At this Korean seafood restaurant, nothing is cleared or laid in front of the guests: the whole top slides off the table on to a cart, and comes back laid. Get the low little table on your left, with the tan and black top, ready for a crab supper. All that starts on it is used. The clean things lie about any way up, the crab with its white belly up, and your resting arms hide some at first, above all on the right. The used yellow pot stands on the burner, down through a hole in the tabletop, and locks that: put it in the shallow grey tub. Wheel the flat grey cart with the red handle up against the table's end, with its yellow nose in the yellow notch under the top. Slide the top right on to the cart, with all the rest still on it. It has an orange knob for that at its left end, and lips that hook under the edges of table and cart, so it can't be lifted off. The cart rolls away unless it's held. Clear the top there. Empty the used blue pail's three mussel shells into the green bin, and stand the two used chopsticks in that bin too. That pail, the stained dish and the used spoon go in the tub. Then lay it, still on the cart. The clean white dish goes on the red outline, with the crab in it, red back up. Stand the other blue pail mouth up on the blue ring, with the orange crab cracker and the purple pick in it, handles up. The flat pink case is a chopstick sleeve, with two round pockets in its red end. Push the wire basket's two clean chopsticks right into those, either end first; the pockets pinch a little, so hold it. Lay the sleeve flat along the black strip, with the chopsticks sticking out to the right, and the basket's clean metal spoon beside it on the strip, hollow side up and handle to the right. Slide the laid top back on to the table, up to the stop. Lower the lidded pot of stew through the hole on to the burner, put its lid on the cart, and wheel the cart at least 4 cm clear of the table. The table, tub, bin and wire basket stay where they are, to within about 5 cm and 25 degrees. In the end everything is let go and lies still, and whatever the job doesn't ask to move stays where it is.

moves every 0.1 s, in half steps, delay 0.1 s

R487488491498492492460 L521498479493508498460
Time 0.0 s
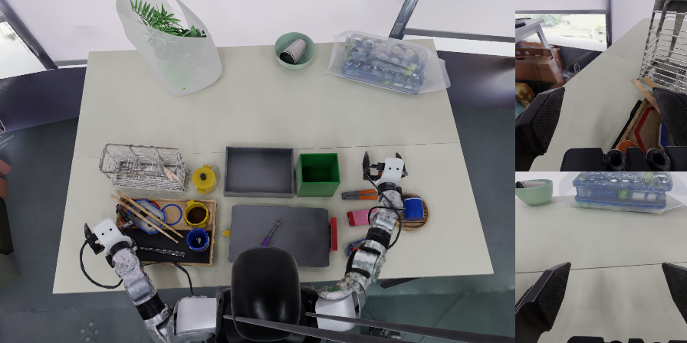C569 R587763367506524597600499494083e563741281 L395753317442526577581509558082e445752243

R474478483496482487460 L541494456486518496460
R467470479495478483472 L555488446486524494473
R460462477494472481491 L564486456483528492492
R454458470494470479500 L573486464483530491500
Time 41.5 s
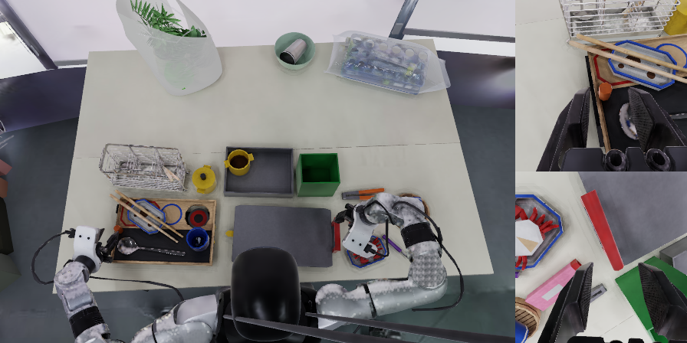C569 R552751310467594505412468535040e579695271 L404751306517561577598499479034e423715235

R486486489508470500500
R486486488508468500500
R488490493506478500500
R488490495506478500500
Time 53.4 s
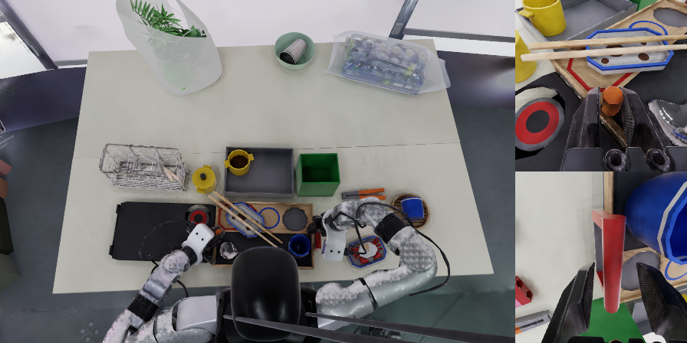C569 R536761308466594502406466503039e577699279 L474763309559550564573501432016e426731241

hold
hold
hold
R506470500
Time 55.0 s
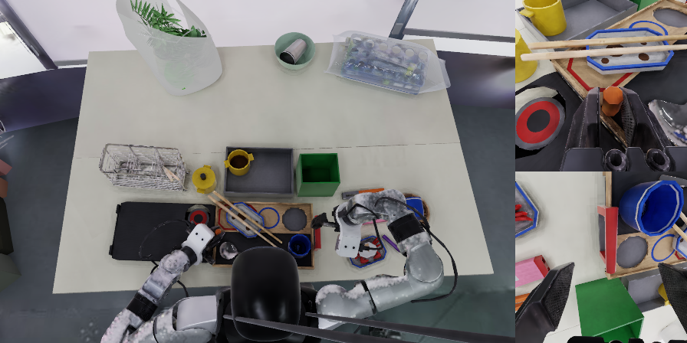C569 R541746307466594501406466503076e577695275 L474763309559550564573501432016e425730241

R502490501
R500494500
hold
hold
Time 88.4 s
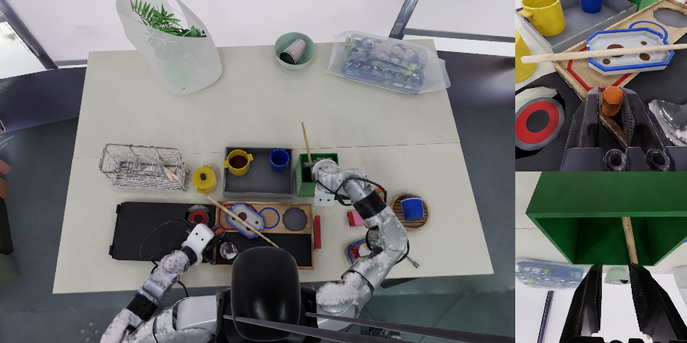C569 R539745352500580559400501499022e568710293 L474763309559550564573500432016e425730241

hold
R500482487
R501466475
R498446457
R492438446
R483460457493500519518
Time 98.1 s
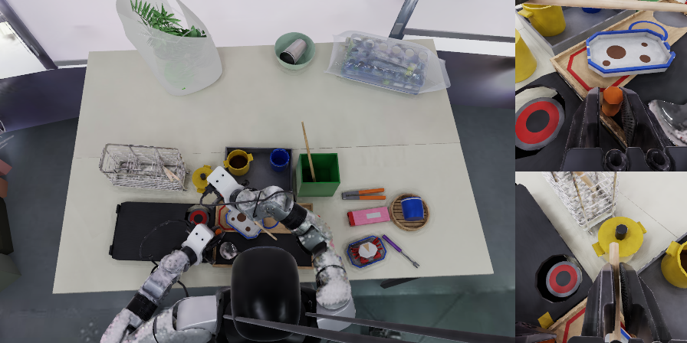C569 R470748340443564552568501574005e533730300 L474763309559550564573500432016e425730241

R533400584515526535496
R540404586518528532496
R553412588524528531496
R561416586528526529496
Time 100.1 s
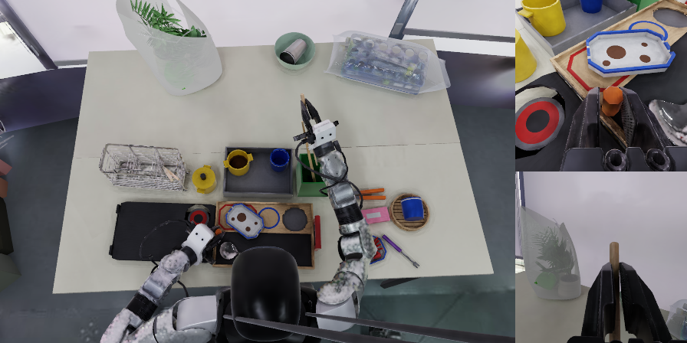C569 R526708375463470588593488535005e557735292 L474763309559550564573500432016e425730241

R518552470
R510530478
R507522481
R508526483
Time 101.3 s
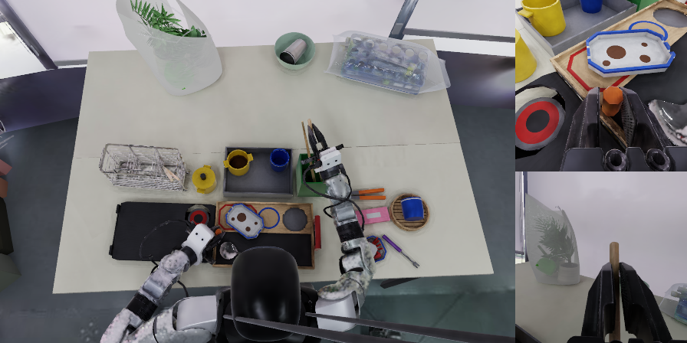C569 R531724368463468587593488535005e559742283 L474763309559550564573500432016e425730241

R503510495500500500516
R501506496500500500516
R501504496500500500511
R501504498
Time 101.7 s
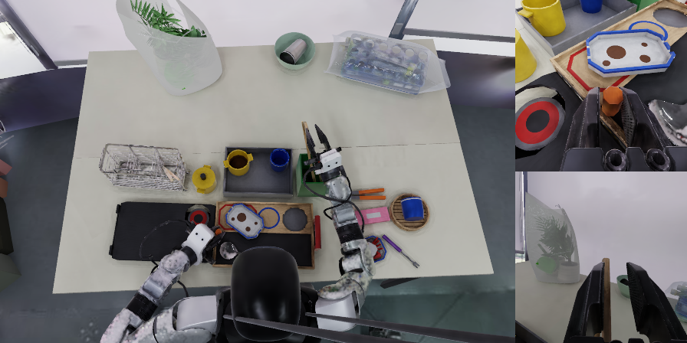C569 R531725368463468587593488535020e559743283 L474763309559550564573500432016e425730241

hold
hold
hold
hold
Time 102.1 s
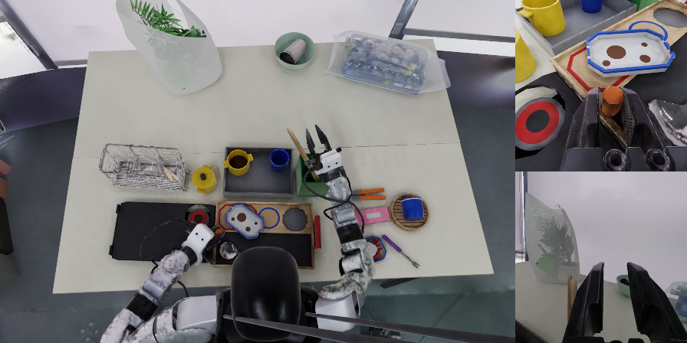C569 R532725367463467587593488535020e559743283 L474763309559550564573500432016e425730241

hold
hold
hold
R507508481 L500500500500500500514
R516516462 L500500500500500500513
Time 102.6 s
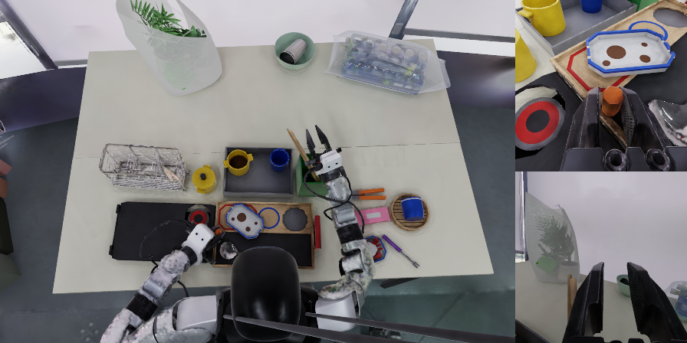C569 R532726367463468587593487535020e560744280 L474763309559549564573501432021e425730241

R522516441 L498490499498500501507
R525510436 L498480499
R521502450 L498482499
R510492476 L498470499
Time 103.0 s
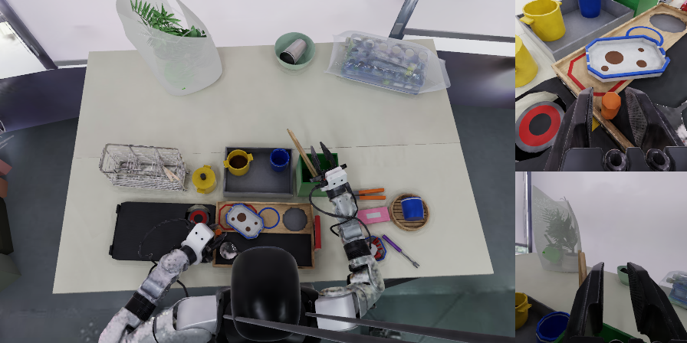C569 R536731356462470587592486536020e564746273 L474760309560549563573500431028e424728241

R505490494 L498462499
R506494500 L498462499
R506496500 L500480513490492507512
R506498500 L501496523481488514512
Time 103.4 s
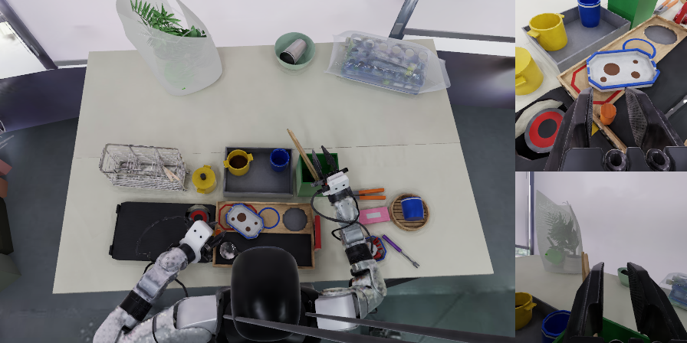C569 R536730355461468587592486536020e564746271 L474753310558550564573501432034e422724244

R506498500 L500506521475488516506e486464567
R504498501 L497520503478490509500e493470540
L493520504479490508500
L493514512483490507500
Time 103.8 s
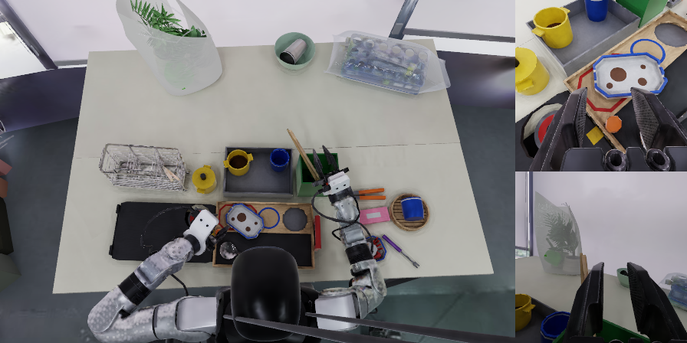C569 R536730355462467587593487535020e564746271 L475753313552560561576500435040e421719254

L494512514482490510500
L493518511480488510500
L491518511479488513500
L489518505482492510500
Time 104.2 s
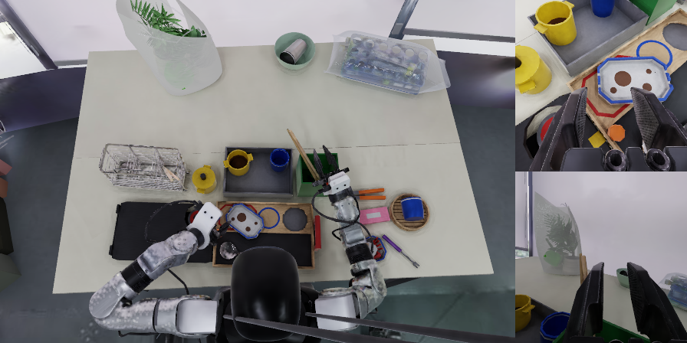C569 R536730355462467587593487535020e565746271 L476752317546566559578501438040e421718260

L489518499487494506500
L489512499492494502500
L492504502
L493502504
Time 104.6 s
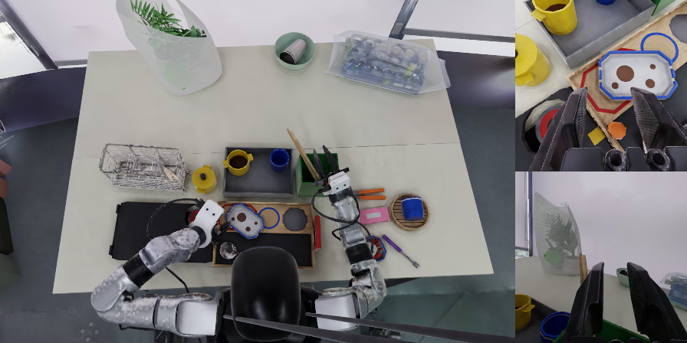C569 R536730355462468587593487535020e565746271 L476754316544570556579498439040e421718262

L493502506
L495502504
hold
hold
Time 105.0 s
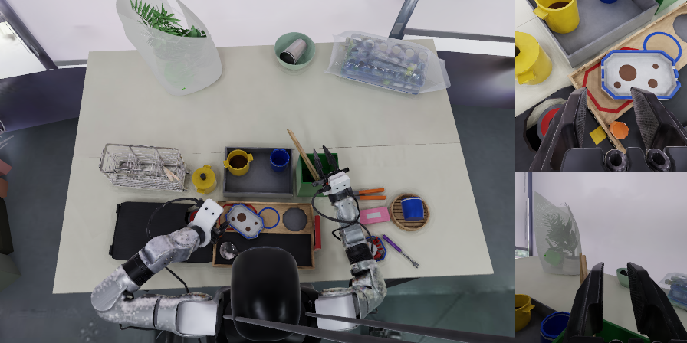C569 R536730355462468587593487535020e565746271 L475755316543571556580499440040e421718263

hold
L506516513500500500480
L513528523500500500480
L512536526501500502490
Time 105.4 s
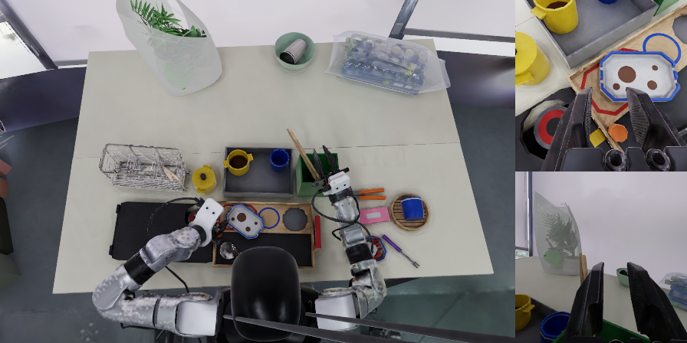C569 R536730355462468587593487535020e565746271 L477756318545570556580497440021e422720264

L504534520
L503528518
L505520515
L504516513
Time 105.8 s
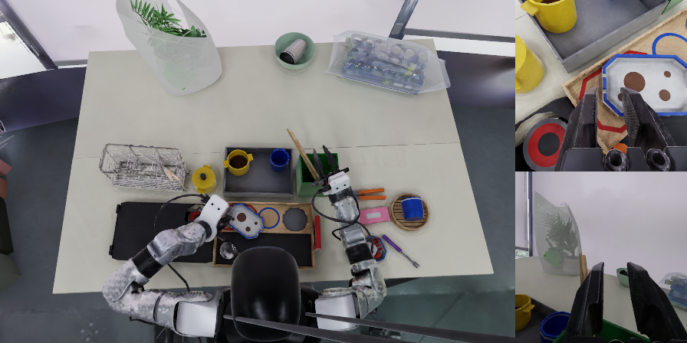C569 R536730355462468587593487535020e565746271 L478761321544571555580497441021e424726268

L506512513
L508510512
L506510513
L505510511
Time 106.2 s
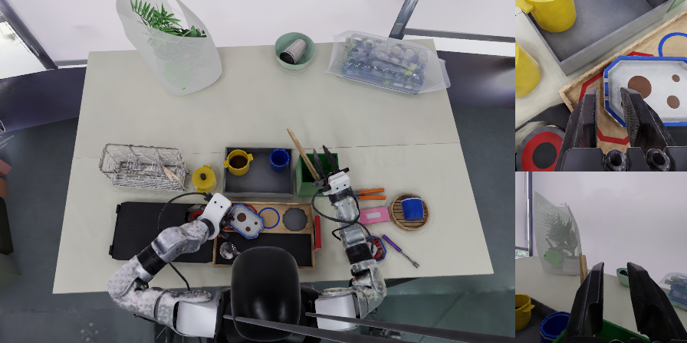C569 R536730355462468587593487535020e565746271 L479764323543571555581497441021e426728269

L504506507502502501480
L501500504504502501480
L501496502504502501493
L501496502
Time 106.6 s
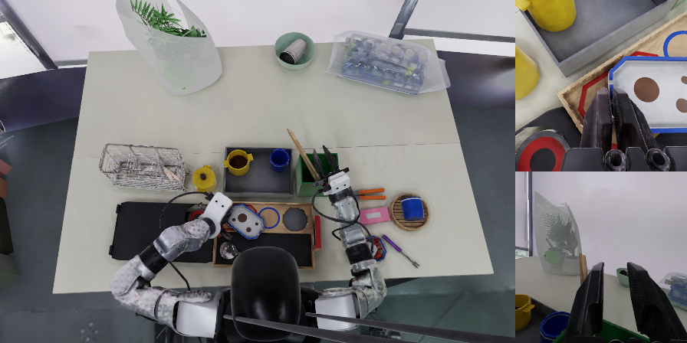C569 R536730355462468587593487535020e565746271 L480765324543571555580497440003e426729270

L501496502
L501496502
hold
hold
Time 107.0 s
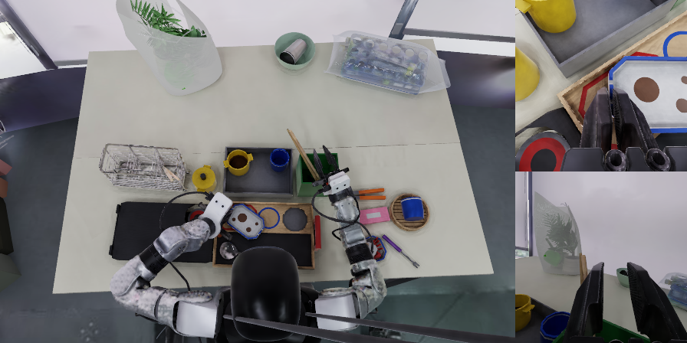C569 R536730355462468587593487535020e565746271 L480765324543571556580498440003e426729270

hold
hold
L501474502
L501450502
L514450525498486499498
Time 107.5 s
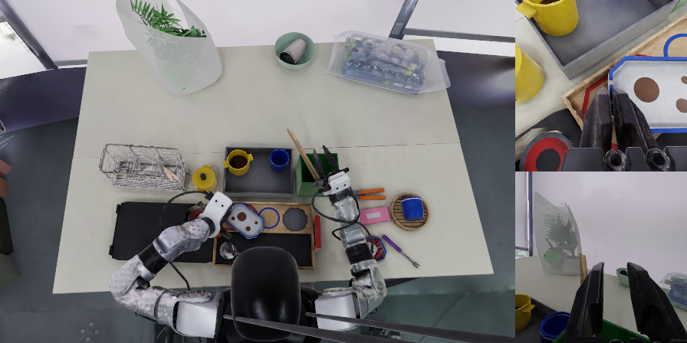C569 R536730355462468587593487535020e565746271 L479761325542570557580500440003e427728272

L526468551495474497498
L521490542493478498498
L513514542492474500498
L518518555494470500498
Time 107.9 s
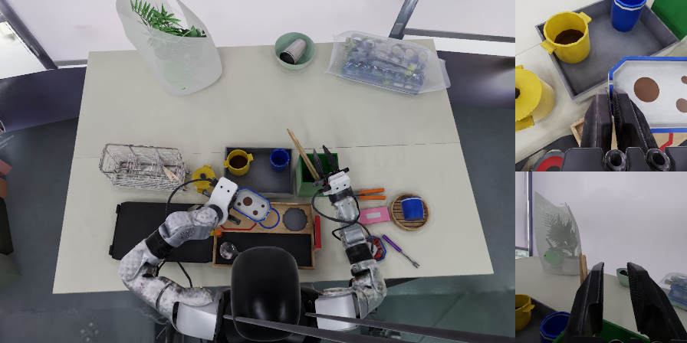C569 R536730355462468587593487535020e565746271 L483756333534570563588500452003e432729281

L525512555496474499498
L517520558496470501498
L519526563496468501498e565526537
L520522561498472501498e564524533
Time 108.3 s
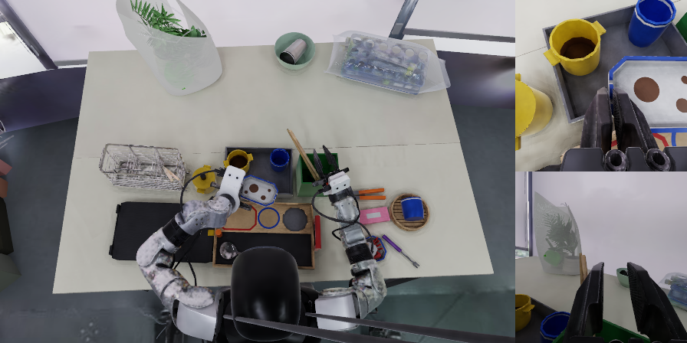C569 R536730355462468587593487535020e565746271 L489760343525571566595497468003e441732287

L507530550501478502498
L498532536503484503498
L505532525502490501498
L508524514
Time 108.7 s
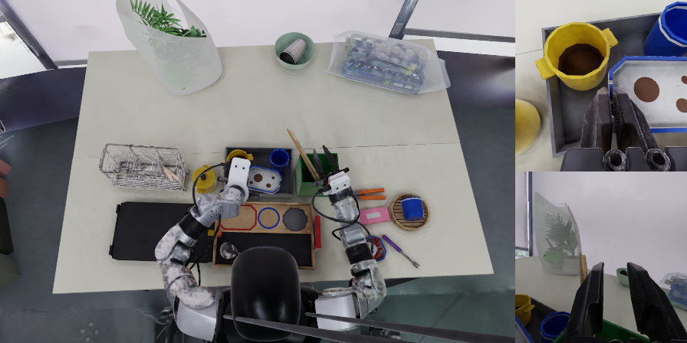C569 R536730355462468587593487535020e565746271 L489766350515571568598498479003e448736290

L506520507
L507520502
L509518502
L511514501
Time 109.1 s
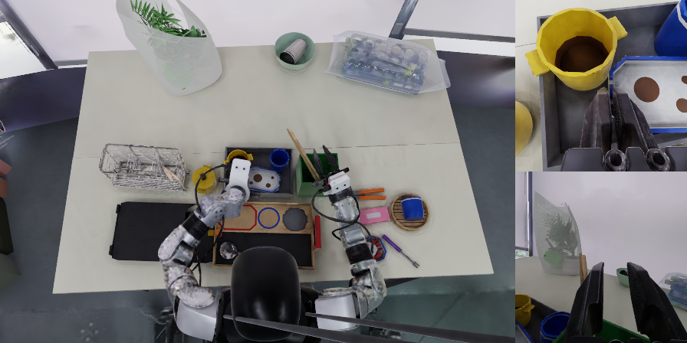C569 R536730355462468587593487535020e565746271 L489770351514572568598499481003e449738289

L509512502
L511514501
L511514501
L510508499
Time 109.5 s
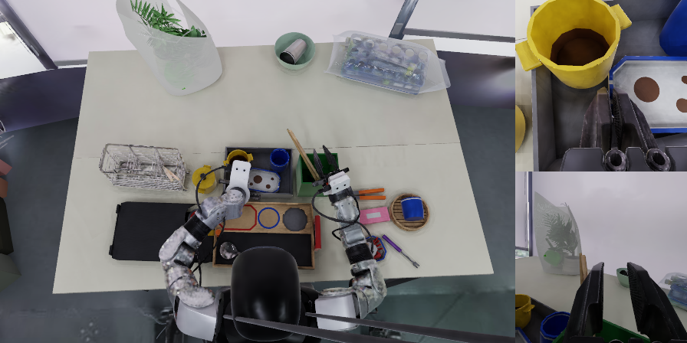C569 R536730355462468587593487535020e565746271 L489773351514572568598499481003e449738289

L508502500502502499514
L511498501502502499511
L511496501502502499507
L510498499
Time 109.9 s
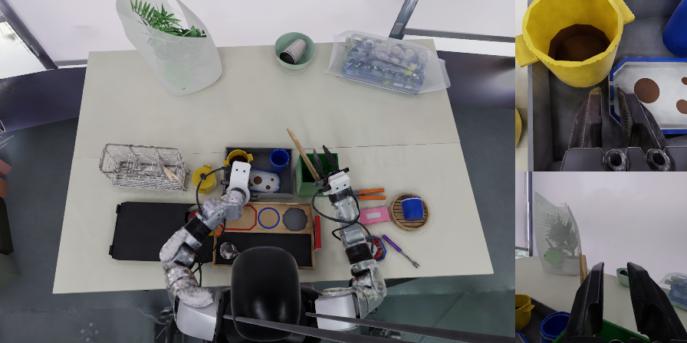C569 R536730355462468587593487535020e565746271 L489774351514571569598499481014e450739288

L510498499
L508496500
L504496501
L504496501
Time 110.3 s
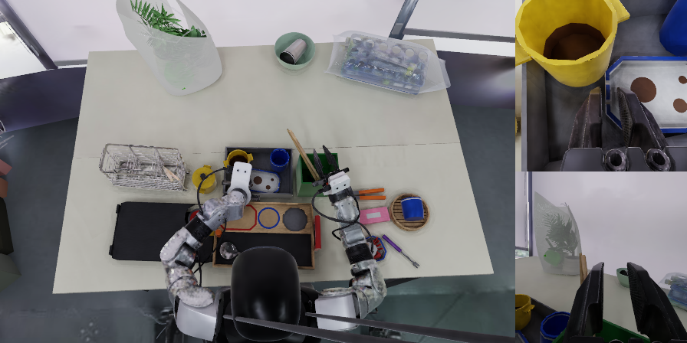C569 R536730355462468587593487535020e565746271 L490774351515571569598499481014e450739288

L504496501
hold
hold
hold
hold
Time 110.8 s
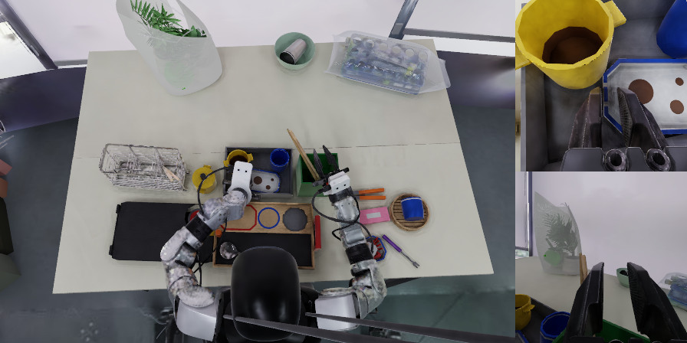C569 R536730355462468587593487535020e565746271 L490773351515571569598499480014e449739288

L495484483
L490468467
L489450449
L488440439
L497452442500518500527
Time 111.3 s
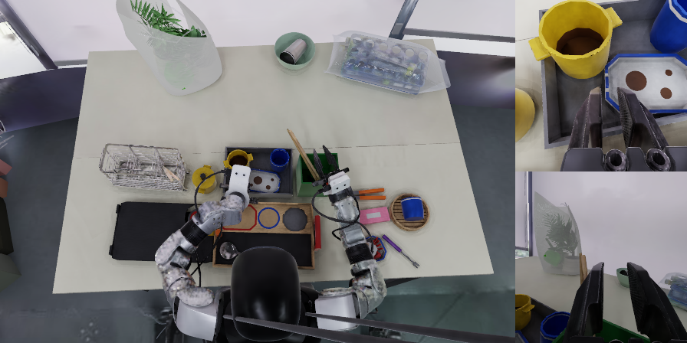C569 R536730355462468587593487535020e565746271 L488765344514570570598500480014e445738286

L506468450501534504527
L510482455502542506514
L512486455502544506500
L510484455502544506500
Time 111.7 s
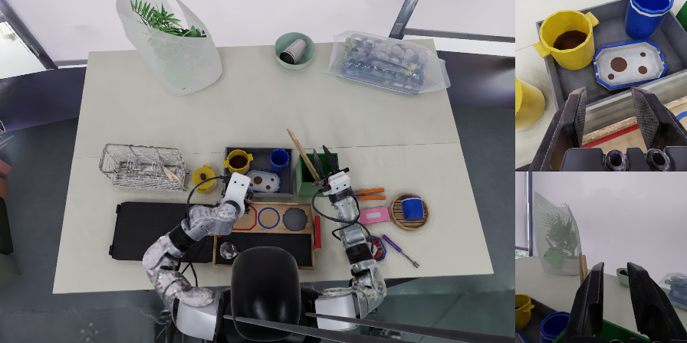C569 R536730355462468587593487535020e565746271 L489760336528569567591504458040e440735284

L508484456502544506500e477488486
L509484460504542505500e480488487
L506482463506542507500
L501484462505542509500
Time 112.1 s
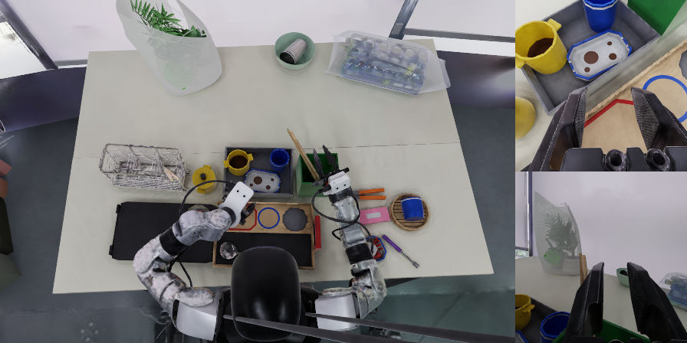C569 R536730355462468587593487535020e565746271 L492757328544569558575507434040e435732283

L503484462505542509500
L505486461503542510500
L505486459501540510500
L504490457498540515500
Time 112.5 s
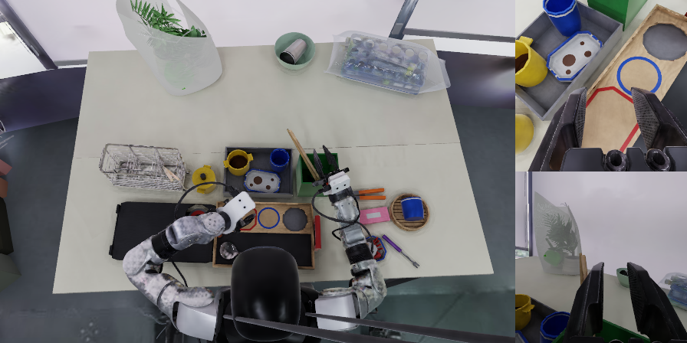C569 R536730355462468587593487535020e565746271 L494753321555570545554512416040e432726282

L503496453495538518500
L501500454492536521500
L500502452490534522500
L498506452487532525500
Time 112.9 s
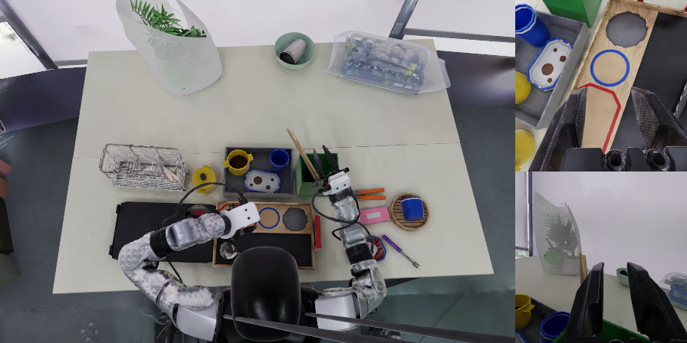C569 R536730355462468587593487535020e565746271 L496751312556577529528515405040e432720285

L498508451485530527500
L499512448482530530500
L500514444480528531500e529454533
L497514449479524529500e529450529
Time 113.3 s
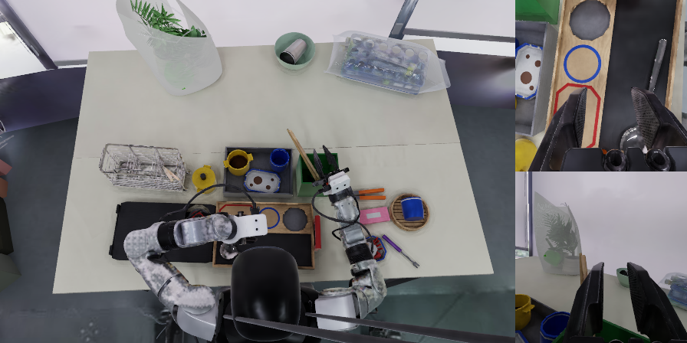C569 R536730355462468587593487535020e565746271 L497750303547587515504514401040e437714291

L496514453480518525500
L499512463483512520500
L498508478487506512500
L497506484489502512500
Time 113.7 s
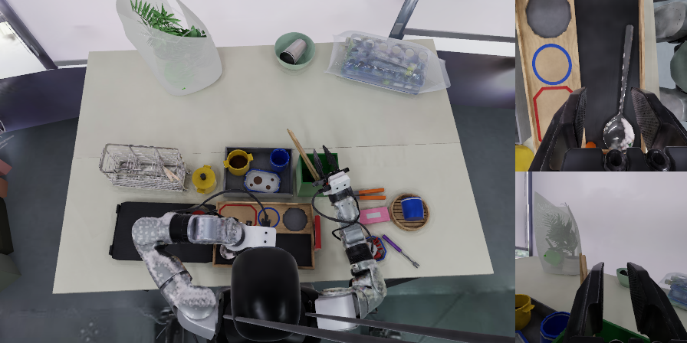C569 R536730355462468587593487535020e565746271 L497752296536593503490507401040e442707295

L498504486490504509500e509468503
L499502484491504511500e511460503
L501504483490504509500
L504506478486506508500
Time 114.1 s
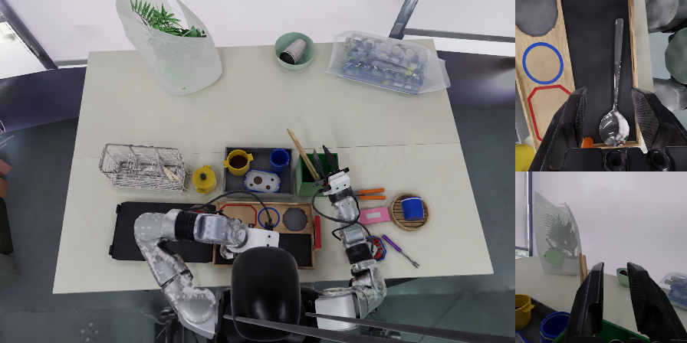C569 R536730355462468587593487535020e565746271 L496752294529596499484504401040e444703296

L504504484490504507500
L500502494493500506500e508478500
L499500498495496504500e501480498
L502502499494494500500
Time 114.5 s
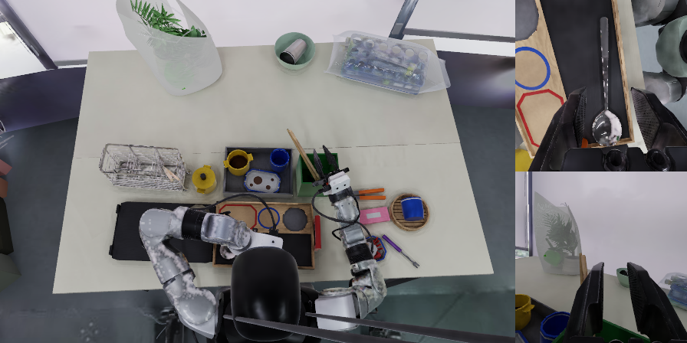C569 R536730355462468587593487535020e565746271 L497752292525597497480502402040e447700297

L501504498493494498500
L502500501495494497500
L502500501495494497500
hold
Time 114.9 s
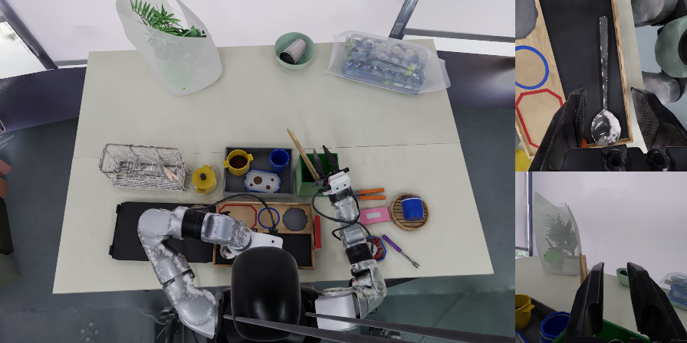C569 R536730355462468587593487535020e565746271 L497752292525597495481500402040e447699297

hold
hold
hold
hold
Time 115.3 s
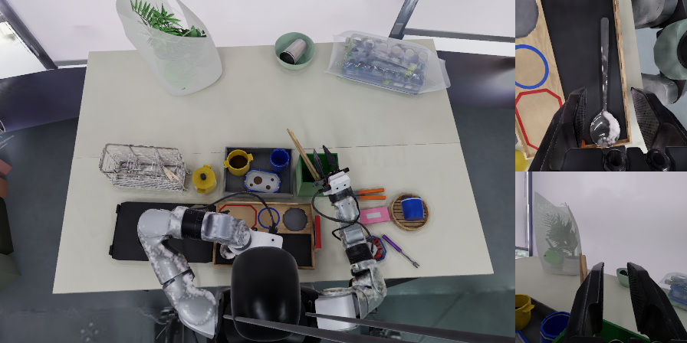C569 R536730355462468587593487535020e565746271 L497752292526596495483499401040e447700297

hold
L506522500500500500490
L510540499500500500490
L511548501502498501494
L509540508
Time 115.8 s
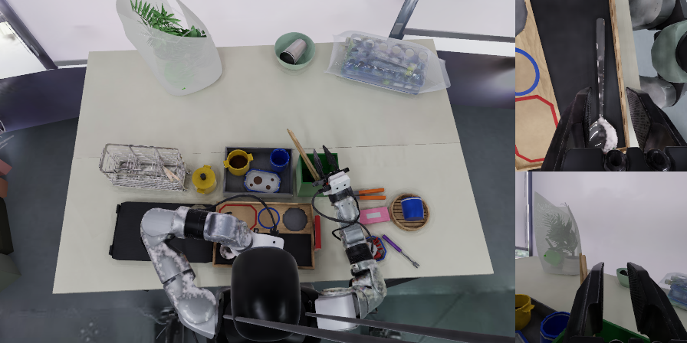C569 R536730355462468587593487535020e565746271 L498757291526596493483497401031e448703298

L507532504
L506528505
L505522503e505502503
L506518505e505500503
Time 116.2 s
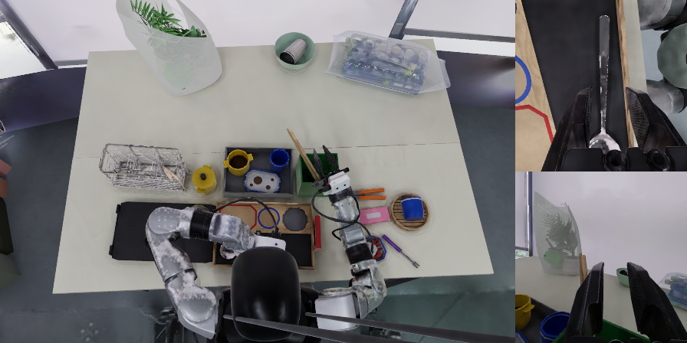C569 R536730355462468587593487535020e565746271 L499762291526596494484498401030e449707299

L505518503
L505518503
L504518501
L502512501
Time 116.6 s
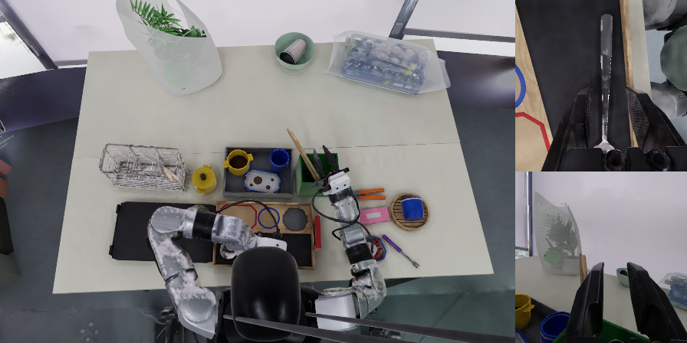C569 R536730355462468587593487535020e565746271 L500765291526596494484498401030e450708300

L501506502502502499470
L501502502502502499470
L501502502502502499486
L501502502502502499494
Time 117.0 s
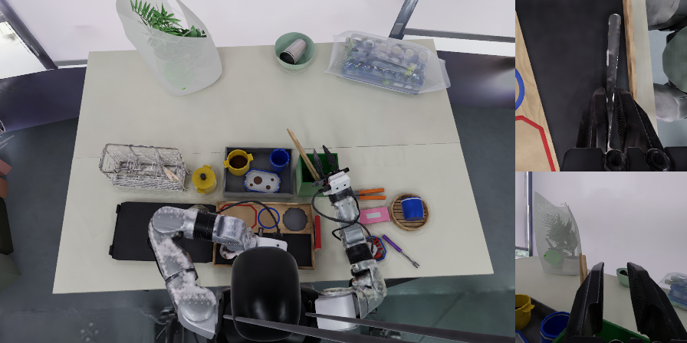C569 R536730355462468587593487535020e565746271 L500766291526596494484498401007e450709300

L501502502502502499494
L500502500500502500494
hold
hold
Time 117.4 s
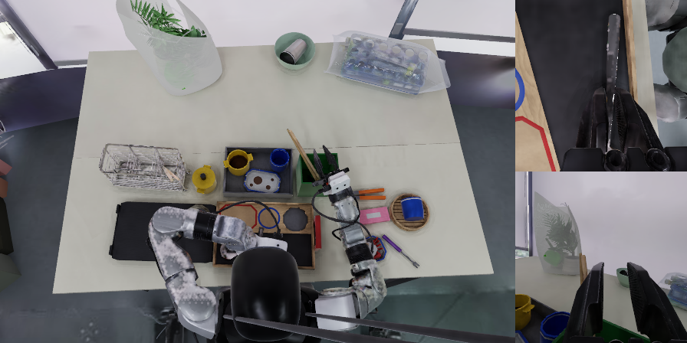C569 R536730355462468587593487535020e565746271 L501766291527596494484498401007e450709300

hold
hold
R503498489497492484540 L498476501
R506492477495486470540 L498450501
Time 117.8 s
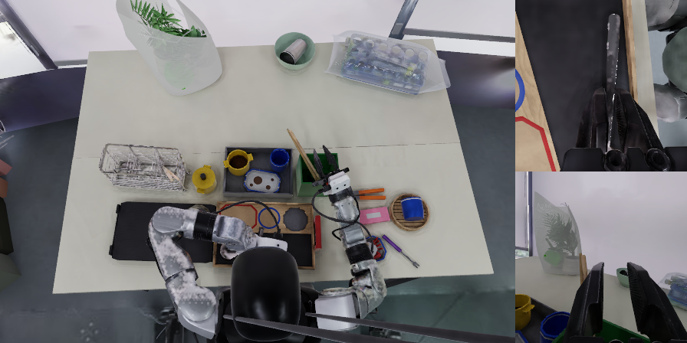C569 R537730355460469587592484536034e566744270 L500765292526596495484499401007e450707299

R505488474495482468531 L501432518504498499494
R503486476496484472512 L506432534506498498494
R505488482498486478500 L507440544506496498494
R507492481496488478500 L510454562512494497494
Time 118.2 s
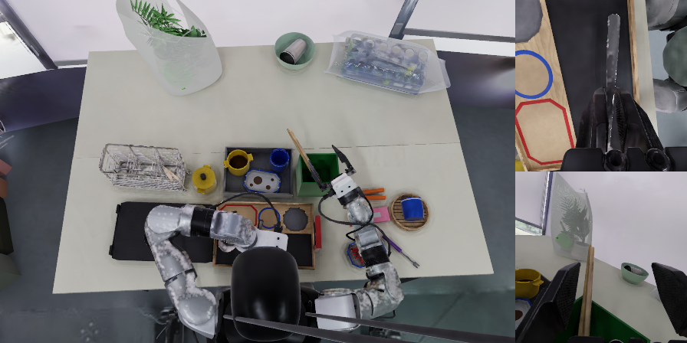C569 R537729350446481582582467546064e573738268 L500755296525597498484502401007e450701299

R509494483496488478500 L510464576513494496494
R511496480496488478500 L509468587518494497494
R509494487498494486500 L509476564514496498494
R509496487496494487500 L507486565514496498494
